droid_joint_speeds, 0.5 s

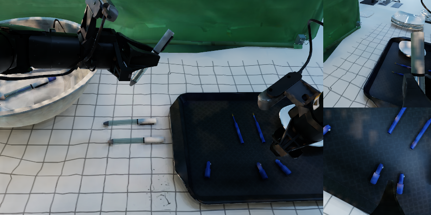R joints 17 87 -55 -3 45 -19, 314 -211 97, 28 4 -96, 59 -79 14, 56. L joints -8 103 -70 -88 58 109, 411 58 219, 34 -89 -30, -92 -38 9, 13. Camera 9 48 518, 67 -3 -74, -1 -100 3

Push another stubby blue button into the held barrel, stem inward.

[-0.16, 0.07, 0.10, 0.14, -0.04, -0.13, 0.44, 0.00, 0.00, 0.00, 0.00, 0.00, 0.00, 1.00]
